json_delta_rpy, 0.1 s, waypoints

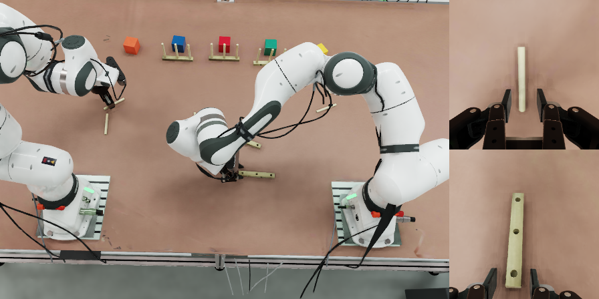R 103 -66 23, -5 -61 -79, -100 6 1, 39. L 381 451 29, 0 -1 -100, -82 -57 1, 35. Camera -315 0 1169, 40 -1 -91, 2 -100 2

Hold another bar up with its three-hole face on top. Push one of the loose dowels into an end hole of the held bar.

{"right": {"position": {"x": 0.3, "y": 2.1, "z": -5.3}, "rotation": {"roll": 0.7, "pitch": -0.7, "yaw": -0.7}, "grip": 0.45}, "left": {"position": {"x": 5.0, "y": -2.0, "z": -12.2}, "rotation": {"roll": 0.6, "pitch": 0.3, "yaw": 0.9}, "grip": 0.41}}
